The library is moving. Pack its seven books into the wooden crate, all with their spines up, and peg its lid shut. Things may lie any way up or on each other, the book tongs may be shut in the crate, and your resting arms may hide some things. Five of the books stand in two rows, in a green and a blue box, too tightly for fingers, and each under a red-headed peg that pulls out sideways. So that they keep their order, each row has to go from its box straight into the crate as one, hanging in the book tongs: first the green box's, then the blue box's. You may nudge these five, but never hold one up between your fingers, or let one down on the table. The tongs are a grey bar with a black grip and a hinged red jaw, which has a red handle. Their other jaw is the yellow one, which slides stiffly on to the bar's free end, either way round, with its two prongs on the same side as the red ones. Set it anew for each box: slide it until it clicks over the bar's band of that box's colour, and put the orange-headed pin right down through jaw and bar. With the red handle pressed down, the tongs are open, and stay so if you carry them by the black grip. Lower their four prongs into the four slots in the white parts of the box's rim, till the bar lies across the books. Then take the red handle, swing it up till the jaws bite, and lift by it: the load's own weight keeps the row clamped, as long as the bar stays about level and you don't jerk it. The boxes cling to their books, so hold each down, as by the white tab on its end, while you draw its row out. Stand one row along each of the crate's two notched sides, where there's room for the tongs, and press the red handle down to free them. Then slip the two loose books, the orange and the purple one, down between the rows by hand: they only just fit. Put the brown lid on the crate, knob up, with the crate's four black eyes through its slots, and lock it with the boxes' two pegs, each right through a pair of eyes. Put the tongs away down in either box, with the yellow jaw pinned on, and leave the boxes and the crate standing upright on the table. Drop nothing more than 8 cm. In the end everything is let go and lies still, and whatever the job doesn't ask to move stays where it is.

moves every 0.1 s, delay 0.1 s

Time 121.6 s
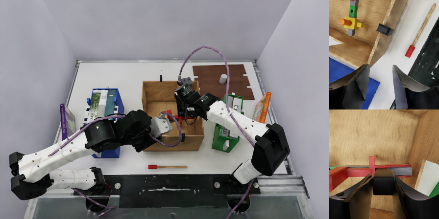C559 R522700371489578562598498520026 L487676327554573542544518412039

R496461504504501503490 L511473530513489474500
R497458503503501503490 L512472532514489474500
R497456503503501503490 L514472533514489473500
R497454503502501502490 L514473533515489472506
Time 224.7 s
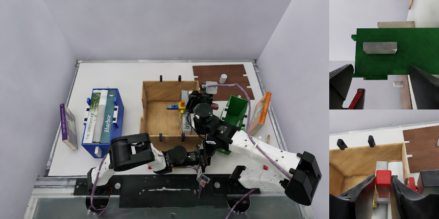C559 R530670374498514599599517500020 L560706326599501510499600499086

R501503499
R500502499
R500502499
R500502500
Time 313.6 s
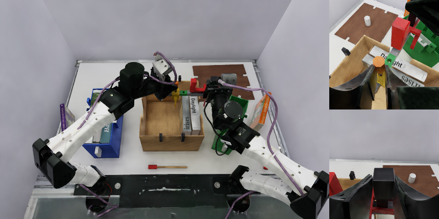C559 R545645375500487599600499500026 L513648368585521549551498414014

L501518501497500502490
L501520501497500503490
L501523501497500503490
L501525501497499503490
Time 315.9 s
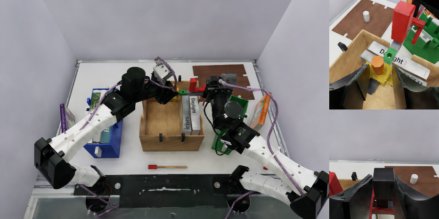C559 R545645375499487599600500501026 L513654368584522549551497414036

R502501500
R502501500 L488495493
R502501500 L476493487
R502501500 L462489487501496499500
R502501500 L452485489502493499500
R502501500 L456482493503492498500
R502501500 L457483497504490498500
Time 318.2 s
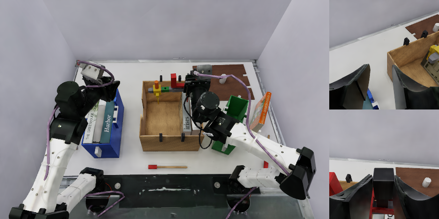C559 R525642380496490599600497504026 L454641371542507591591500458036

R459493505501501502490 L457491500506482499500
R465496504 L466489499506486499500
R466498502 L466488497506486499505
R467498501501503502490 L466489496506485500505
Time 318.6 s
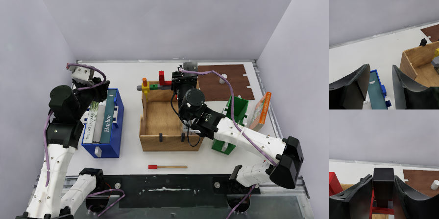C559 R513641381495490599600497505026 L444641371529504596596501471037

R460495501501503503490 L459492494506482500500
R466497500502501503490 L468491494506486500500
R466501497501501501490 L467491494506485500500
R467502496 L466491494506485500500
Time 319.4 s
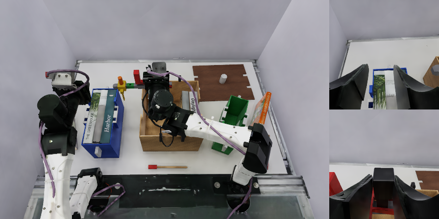C559 R490639380498489599600498502026 L424640367501499600600501499040

R460503491500503500490 L462491490506482500500
R467505492 L470492492505485500500
R466509489 L469493492505485500500
R466510489 L467491491505484500500
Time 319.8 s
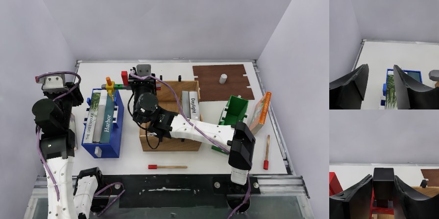C559 R480640377501489599600499499026 L416640365487497599599500513040

R460507487 L460492488505482501500
R467507489 L469491489505485501500
R466512486 L471491489505486501500
R465513486500500497490 L472491489505486501500
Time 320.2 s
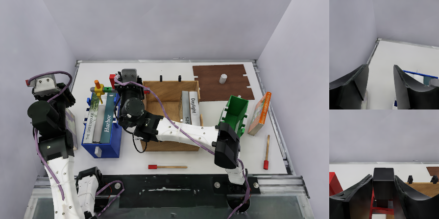C559 R469641374502489599600500498026 L406640363472496596596500528040

R459512485501500498490 L467492487505484501500
R466512487501499497490 L473492488505487501500
R469518486501497495490 L484492492505492501500
R474519488501498495490 L493490495504496501500
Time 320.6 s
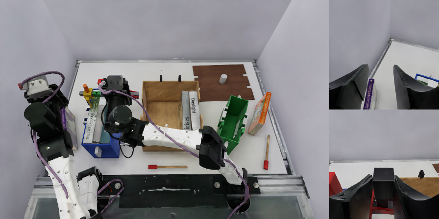C559 R459644370503488599600501498026 L398640360461495592592499539040

R475516490501498497490 L496490497504497501500
R475516490501498497490 L497490497504498501500
R480515491501497496490 L497490497504498501500
R485514493501497496490 L497491497503498502500
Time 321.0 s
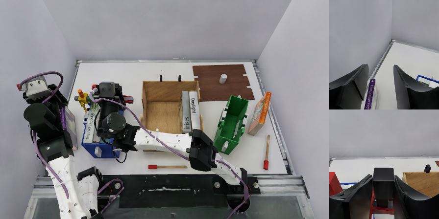C559 R453648367503488599600501497026 L398640360460494592592499540040

R489514496501497496490 L498493497502498501500
R491513498501497497490 L499495498
R490516498501497496490 L500497499
R489519498501497495490 L501497500
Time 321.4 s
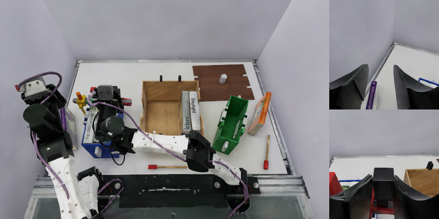C559 R453648367504488599600503496026 L397639359458492591591499542040

R488522498501497494490 L501497500
R487524497501496493490 L501498500
R488522497501496493490 L501498500
R489520497501496493490 L502497500
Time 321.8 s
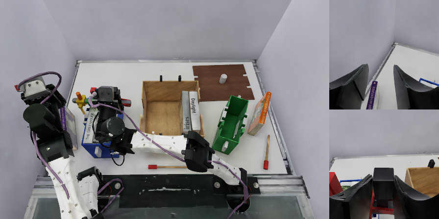C559 R452650367505488599600505496026 L396639359458492590591499542040

R489518497501496492490 L501498500
R489518498501496492490 L500498499
R489519498501496491490 L500498500
R489519498501496491490
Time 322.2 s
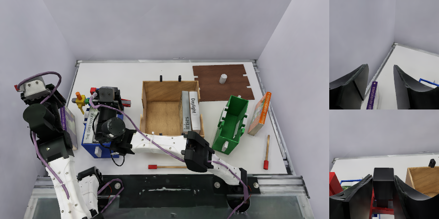C559 R452650366505488599600506496026 L397638359458492590591499542040

R489517498501496491490
R490510499501496494490
R493502500501497496490 L500503500
R496498500501498498490 L500503500
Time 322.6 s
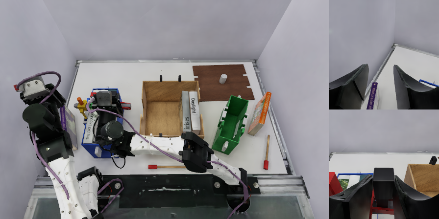C559 R450655366502488599600499498026 L397637359458491590591499542040

R498497501 L500503500
R500497501 L499503500
R500498501 L500503500
R501498501 L500503500
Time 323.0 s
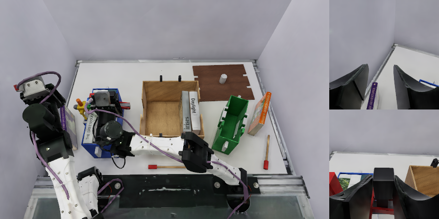C559 R449655366500487599600497500026 L397637359458491590591499542040

R501498500 L500503501
R502497501 L500503500
R501497500 L500502500
R501497500 L500502500
R502497500 L500502500
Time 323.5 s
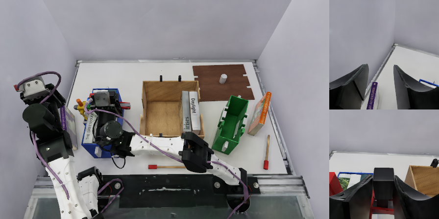C559 R449655366500487599600497500026 L397637359458492590591499542040

R502497500
R502498500
R502498500
R501498500
R501498500
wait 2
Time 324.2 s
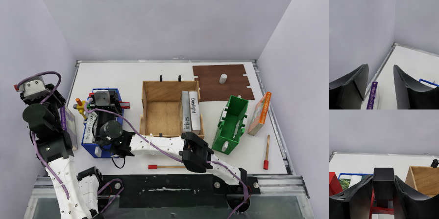C559 R449654366500487599600498500026 L397638359458492590591499542040

R501502500
R501502500
R502505501500500502490
R502508501500499503490
R502508501501499503490
R502511500
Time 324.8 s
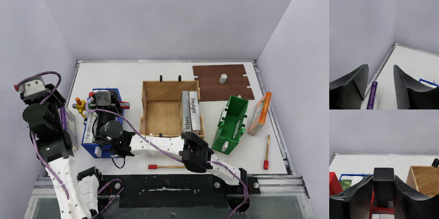C559 R449656366500487599600500500026 L397638359458492590591499542040

R503508500
R502508500
R502510500
R502510499
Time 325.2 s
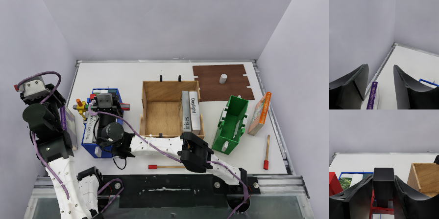C559 R450657366501487599600502500026 L397638359458492590591499542040

R501512500
R501513500
R501513500
R501513500
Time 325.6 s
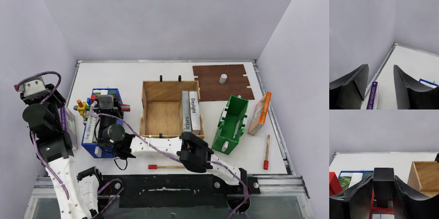C559 R450659366501487599600503500026 L397638359458492590591499542040

R501514500
R500515500
R500514500
R500515500
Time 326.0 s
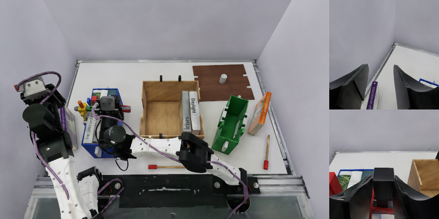C559 R450661366501487599600504500026 L397638359458492590591499542040

R500518501500499497490
R500519501500499496490
R499519501500499496490
R499518500500499497490
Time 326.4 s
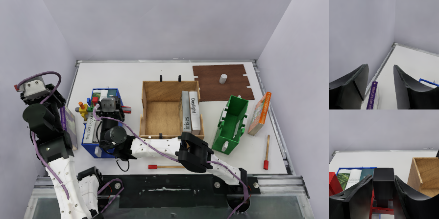C559 R450663366501487599600503500026 L397638359458492590591499542040

R499517500
R499519500
R499520500
R499519500
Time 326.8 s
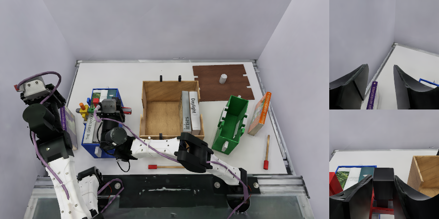C559 R450665366501487599600504500026 L397638359458492590591499542040

R499517500
R500513501
R500511500
R500511500
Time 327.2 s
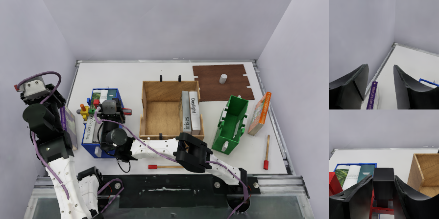C559 R450667366501487599600503500026 L397638359458492590591499542040

R500510500
R500509501
R499504500
R498503500
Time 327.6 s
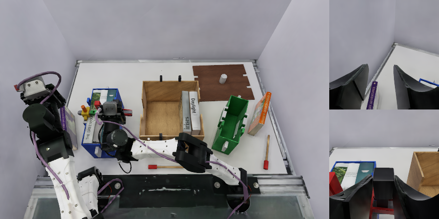C559 R451669366501487599600503500026 L397638359458492590591499542040

R498503500
R499503500
R499503500
R499503500
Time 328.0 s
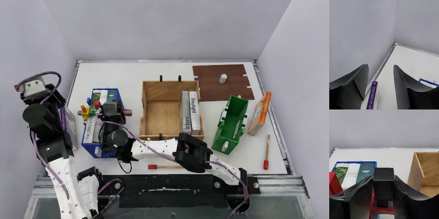C559 R450669366499486599600503501026 L397638359458492590591499542040

R500503500
R500503500
R500503500
R500503500
R500503500
R500503500
R501502501
R500500500500500500490
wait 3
R500500500500500500523
R500500500500500500523
R500500500500500500521
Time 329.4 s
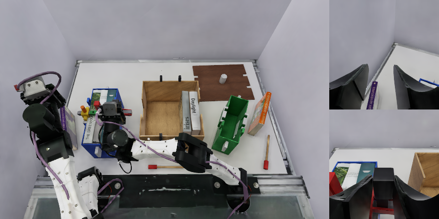C559 R450669366499486599600504501045 L397638359458492590591499542040

hold
hold
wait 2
R501487493
R501475487
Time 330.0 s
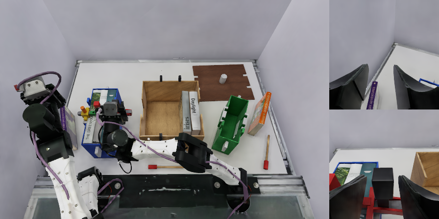C559 R450669366499486599600504501047 L397638359458492590591499542040

R497462481500498504500
R492450476499495511500
R494451479499495514500
R492450480499492519506
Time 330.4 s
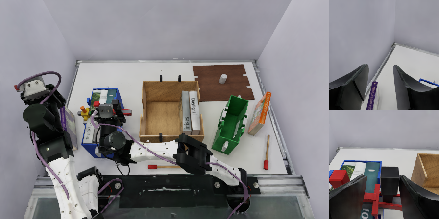C559 R446665360495486599600503505047 L397638359458492590591499542040

R489447480499489524506
R484452475498486529507
R479457470497483532500
R474470467497480533505
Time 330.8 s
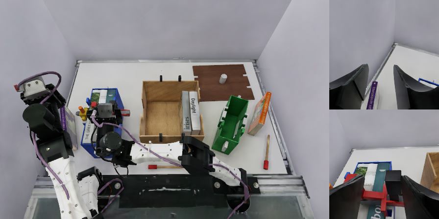C559 R443659356490488599598518512055 L397638359458492590591499542040

R469483466496479533500
R471501469494480530505
R474513472492481528500
R479516469490481526505
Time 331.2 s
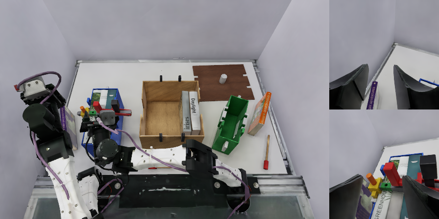C559 R432661346474488596586541529060 L397638359458492590591499542040

R483511464488481527500
R490496470490485523500
R496488466490487524505
R501485463490488523505
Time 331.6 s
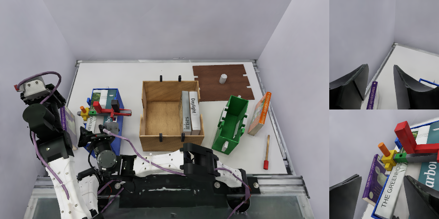C559 R426671336460492591574556537064 L397638359458492590591499542040

R504487464490490522500
R508489460489491522505
R511490459488492523500
R515492459487493523500
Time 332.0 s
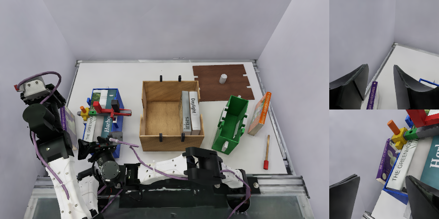C559 R427677324451496587564566539071 L397638359458492590591499542040

R512483472489496521500
R513487478488497522500
R514494484486497522500
R515502488486497521505 L513507501501504501500
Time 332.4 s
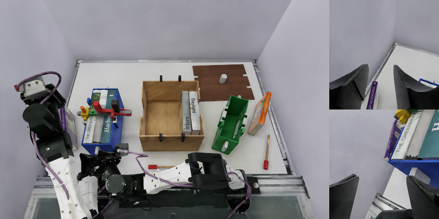C559 R430681314445499584555575537071 L397638359458492590591499542040

R512503493486497521505 L527513501502508501500
R507496494488498521500 L532515501502510502500
R504493496489498520500 L533514500503510502500
R502491498490498519500 L532510498504509502500
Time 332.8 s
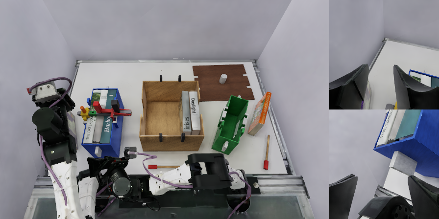C559 R433690313442503582547583530075 L406644359469492595595499531040

R502495500491497518500 L535514500504510502500
R502494501493498516500 L527512500503508501500
R501497503493498515500 L524512497503507501500
R499499504493498515500 L523512494503507501500
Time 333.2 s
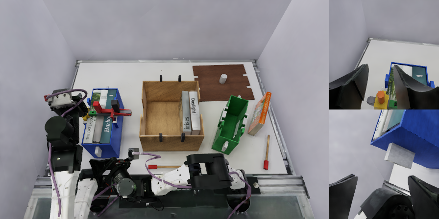C559 R433692311438503579538588526075 L418650359482491598598500519040

R500505506493499514500 L526515493503508501500
R500508507493500512500 L525515493502508501500
R499511507494500510500 L517513496501505501500
R499511506495500509500 L511511499501502501500
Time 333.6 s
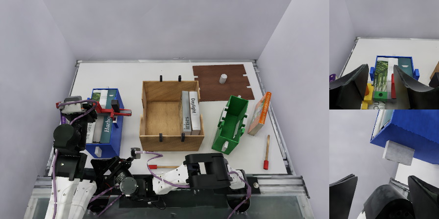C559 R433694311436503577531592522075 L427656357493490599600501507040

R499509507495500509500 L507509501501501501500
R500507507496500508500 L505508501501501500500
R500505507496501508500 L503505501
R500503506497501508500 L503502500502501500500
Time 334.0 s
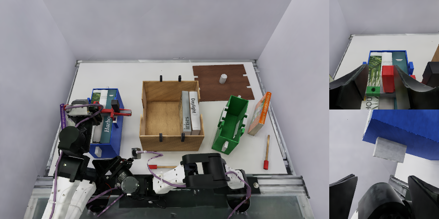C559 R433698311434504575528594520075 L430660357495491600600502505040

R500503506497501507500 L505502500
R500504506497501507500 L505502500502501500500
R500504507497502506500 L505503500501502500500
R500502507498502506500 L503501501
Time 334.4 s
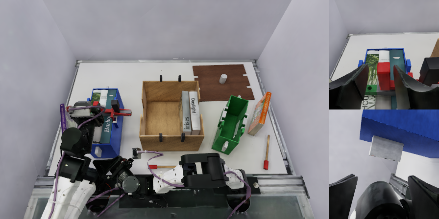C559 R432699311433504574526595518075 L432662358498492600600503502040

R501501506499502506500
R501499506499502505500 L499497500
R501498507499503505500 L499498500
R501498507499503505500 L499498500
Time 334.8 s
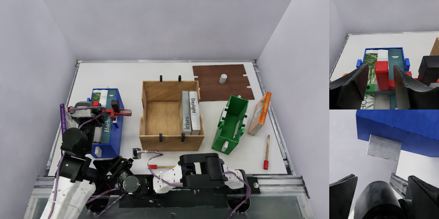C559 R432700311432504573525595518075 L432663358498492600600503502040

R501498507499503505500 L499498500
R501498506499503504500 L499498500
R501498505499503503500 L499498500
R501497503500502502500
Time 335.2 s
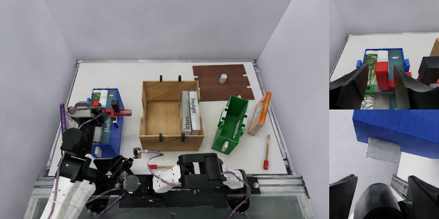C559 R432700312433502574522596517075 L432662358498491600600502502040

R501497502
R501499501
hold
hold
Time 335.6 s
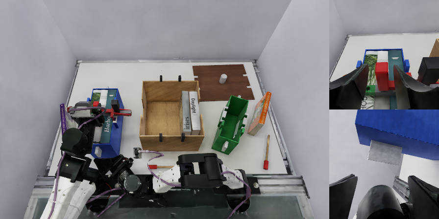C559 R433699313434501575520596517075 L432662358498490600600502502040

hold
hold
R494501507499501499500 L500507503501500499500
R490501513 L500512505501500498500
R488500515 L501515506
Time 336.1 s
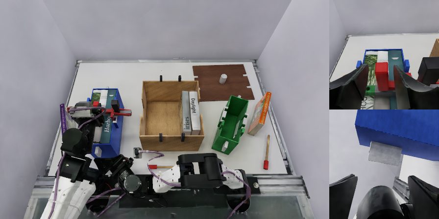C559 R432700314435501576521596516075 L432664358498490600600502502040

R487498514 L501513506501501497500
R487497508 L501507506502501497500
R486497504499497500500 L501507506502501496500
R487498500499497500500 L503504505502502496500
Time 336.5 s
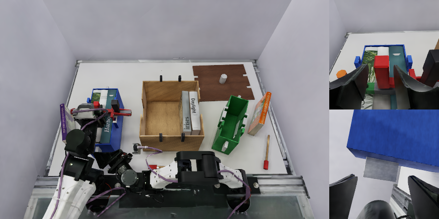C559 R430700320437501578521596516075 L432668359497490599600502503040

R488499501499497500500 L504505505501502497500
R488498501499497500500 L504506505500502497500
R488498503499497500500 L503508505
R487497504 L503509505
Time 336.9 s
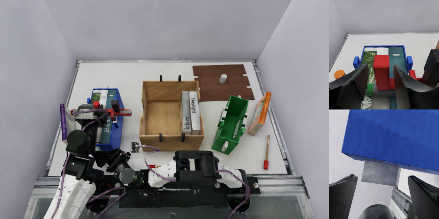C559 R429700321437502577521597515075 L432669360497489599600501503040

R489497502 L503507504
R491497499499497499500 L503504504
R492497496499497499500 L503502503
R493497496 L503503502
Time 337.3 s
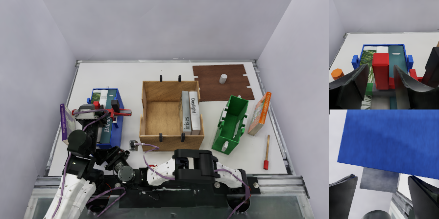C559 R428701323437502577522596515075 L432670361497489599600501503040

R493495496 L503503502
R493495496 L503503502
R494495496 L502503502
R496497497 L502503501
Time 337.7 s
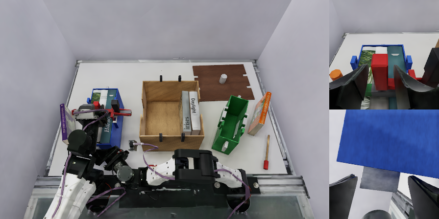C559 R426700322436502577521597515075 L432670361498489599600500502040

R499499498
hold
R500498499500500501495 L500499500501500500496
R500498500500500501495
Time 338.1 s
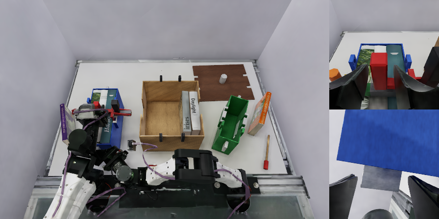C559 R426700322435503576522596515075 L432671361498490599600499502040

R500498500500500501495
R500497500
R500498500
R500498500
